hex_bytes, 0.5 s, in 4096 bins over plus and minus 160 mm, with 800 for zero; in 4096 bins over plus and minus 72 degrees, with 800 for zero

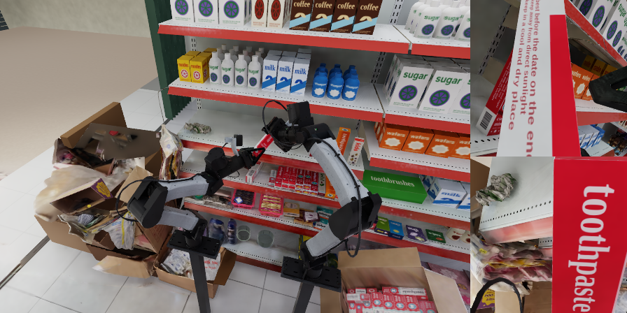R 132 510 820, -42 49 77, 69 72 -8, 70. L 98 579 823, 87 -26 42, 27 -46 -84, 24. Camera 914, 0 60 80, 100 0 0

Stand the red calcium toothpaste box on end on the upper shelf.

78D8308EE7E57DF7F357B800800800800800800D2E
